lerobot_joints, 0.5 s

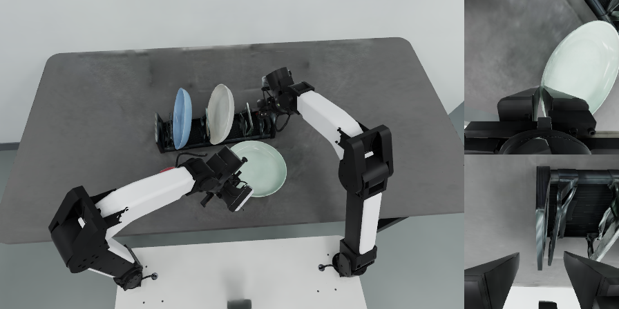R joints 21 119 97 -39 8 13, 482 -131 94, 49 6 -87, -12 99 0, 50. L joints -53 91 61 -36 -2 88, 229 16 76, 26 -30 -92, 59 -71 40, 4. Camera -87 28 859, 47 -2 -88, -4 -100 0
{"right_j1.pos": 21.3, "right_j2.pos": 119.1, "right_j3.pos": 97.1, "right_j4.pos": -39.1, "right_j5.pos": 7.8, "right_j6.pos": 12.8, "right_grip.pos": 56, "left_j1.pos": -53.3, "left_j2.pos": 91.5, "left_j3.pos": 61.3, "left_j4.pos": -36.4, "left_j5.pos": -1.6, "left_j6.pos": 88.2, "left_grip.pos": 5}

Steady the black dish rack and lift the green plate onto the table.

{"right_j1.pos": 15.4, "right_j2.pos": 109.1, "right_j3.pos": 94.0, "right_j4.pos": -45.8, "right_j5.pos": 4.7, "right_j6.pos": 8.1, "right_grip.pos": 57, "left_j1.pos": -53.3, "left_j2.pos": 91.8, "left_j3.pos": 61.7, "left_j4.pos": -36.6, "left_j5.pos": -1.2, "left_j6.pos": 88.6, "left_grip.pos": 0}
